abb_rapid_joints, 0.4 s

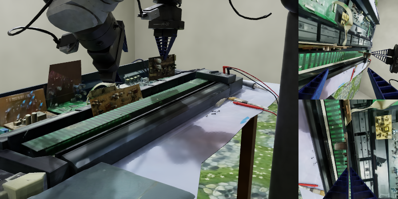R joints -52 -31 43 -81 -57 87 -127, 392 -101 158, -2 21 -98, 99 -12 -5, 6. L joints -15 40 -15 -82 97 59 81, 373 134 167, 28 -77 -57, 19 -54 82, 84. Camera -155 822 314, 53 -81 -26, -84 -54 0
T_ROB_R: MoveAbsJ [-52.1,-31.1,42.6,-81.4,-56.6,87.1,-127.3], vmax, fine, tool0;
T_ROB_R: g_MoveTo 5.8;
T_ROB_L: MoveAbsJ [-14.8,40.4,-15.4,-82.0,96.6,59.2,81.4], vmax, fine, tool0;
T_ROB_L: g_MoveTo 84.2;

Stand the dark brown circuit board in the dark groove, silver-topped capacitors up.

T_ROB_R: MoveAbsJ [-51.5,-31.7,44.6,-82.2,-54.9,85.2,-130.9], vmax, fine, tool0;
T_ROB_R: g_MoveTo 0.0;
T_ROB_L: MoveAbsJ [-14.7,40.8,-14.8,-81.1,97.5,60.0,82.5], vmax, fine, tool0;
T_ROB_L: g_MoveTo 85.6;
